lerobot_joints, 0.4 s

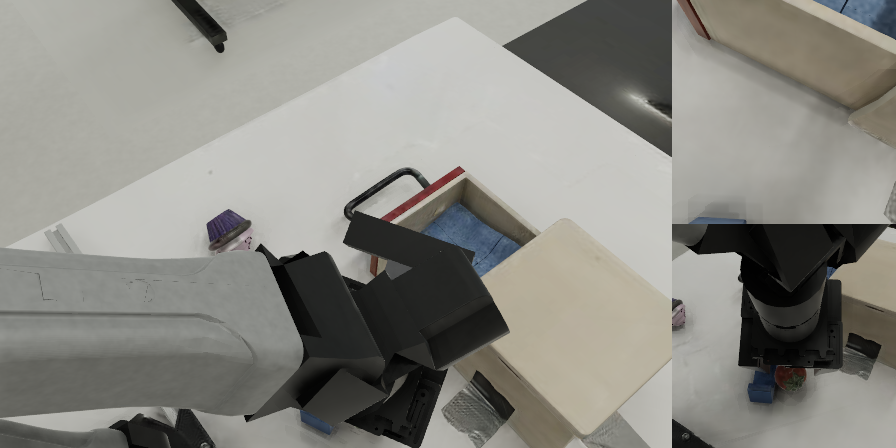R joints -13 67 30 -31 -20 -40, 210 -18 39, 42 25 -87, 50 -87 0, 57. Camera 65 -168 585, 35 47 -81, 81 -59 0
{"j1.pos": -13.5, "j2.pos": 67.3, "j3.pos": 30.0, "j4.pos": -30.9, "j5.pos": -19.7, "j6.pos": -39.6, "grip.pos": 77}

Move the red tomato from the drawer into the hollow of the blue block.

{"j1.pos": -15.2, "j2.pos": 60.0, "j3.pos": 39.4, "j4.pos": -53.2, "j5.pos": -15.9, "j6.pos": -42.9, "grip.pos": 77}
